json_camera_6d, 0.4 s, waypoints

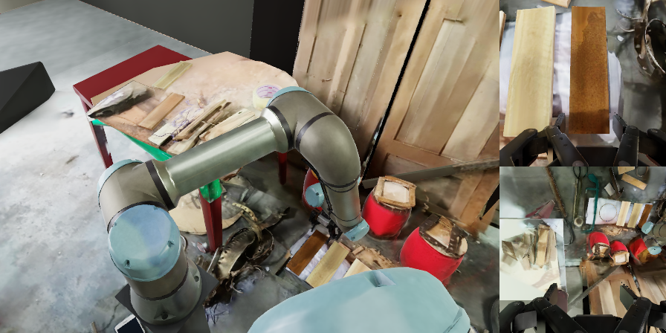R 602 60 324, 29 31 91, -81 -43 40, 88. L 285 277 1286, -19 77 61, -75 -51 41, 70. Camera 1243, 0 -69 -73
{"right": {"position": [0.602, 0.060, 0.324], "rotation": [-0.516, 0.847, -0.126, -0.808, -0.432, 0.401], "gripper": 0.088}, "left": {"position": [0.285, 0.277, 1.286], "rotation": [-0.631, 0.384, -0.674, -0.753, -0.513, 0.412], "gripper": 0.070}}

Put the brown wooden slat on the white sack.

{"right": {"position": [0.602, 0.060, 0.324], "rotation": [-0.516, 0.847, -0.126, -0.808, -0.432, 0.401], "gripper": 0.088}, "left": {"position": [0.292, 0.255, 1.240], "rotation": [-0.631, 0.385, -0.674, -0.753, -0.511, 0.414], "gripper": 0.076}}
